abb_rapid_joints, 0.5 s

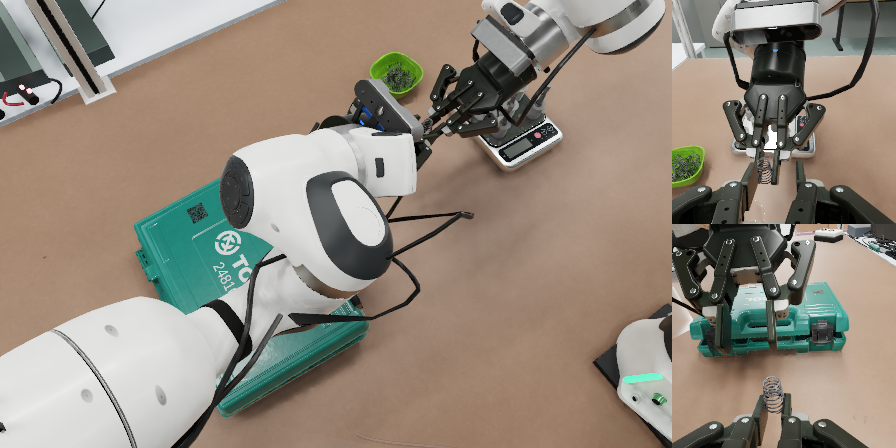R joints -77 24 71 -139 46 130 -128, 468 -365 168, 5 86 -51, 100 -5 0, 18. L joints -46 62 -33 -62 -42 173 82, 450 -325 217, 3 -88 -47, -100 -4 0, 36. Camera 152 15 810, 36 -24 -90, -53 -85 1
T_ROB_R: MoveAbsJ [-77.4,23.9,71.5,-138.7,46.3,129.7,-127.9], vmax, fine, tool0;
T_ROB_R: g_MoveTo 17.7;
T_ROB_L: MoveAbsJ [-46.1,62.1,-32.7,-61.9,-42.0,172.7,82.1], vmax, fine, tool0;
T_ROB_L: g_MoveTo 36.5;

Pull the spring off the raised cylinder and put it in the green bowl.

T_ROB_R: MoveAbsJ [-67.1,17.7,66.6,-137.7,45.6,145.8,-112.3], vmax, fine, tool0;
T_ROB_R: g_MoveTo 0.3;
T_ROB_L: MoveAbsJ [-33.8,54.2,-43.8,-78.8,-47.2,178.0,92.0], vmax, fine, tool0;
T_ROB_L: g_MoveTo 36.2;
